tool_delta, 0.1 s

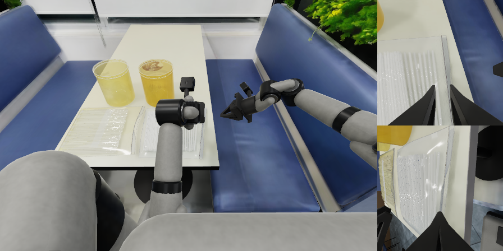R 127 478 510, -72 63 28, 66 75 1, 0. L 18 449 488, 25 66 71, 97 -17 -18, 17. Base. Camera 559, 0 73 69, 100 0 0

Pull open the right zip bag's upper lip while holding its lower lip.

R492504516501498501500 L490503510501497499501
